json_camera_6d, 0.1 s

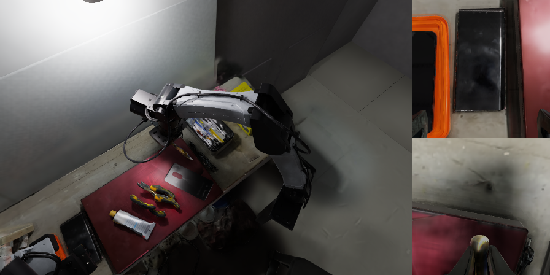R -129 5 759, -16 37 92, 66 -65 38, 13. L -343 314 558, -30 6 95, 80 -52 28, 85. Camera 759, 0 -48 -88
{"right": {"position": [-0.129, 0.005, 0.759], "rotation": [-0.737, -0.661, 0.138, 0.657, -0.654, 0.375], "gripper": 0.013}, "left": {"position": [-0.343, 0.314, 0.558], "rotation": [-0.513, -0.851, -0.110, 0.805, -0.522, 0.283], "gripper": 0.085}}

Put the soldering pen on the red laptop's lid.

{"right": {"position": [-0.125, 0.022, 0.780], "rotation": [-0.734, -0.654, 0.184, 0.670, -0.653, 0.353], "gripper": 0.000}, "left": {"position": [-0.343, 0.314, 0.558], "rotation": [-0.512, -0.852, -0.111, 0.805, -0.521, 0.283], "gripper": 0.085}}
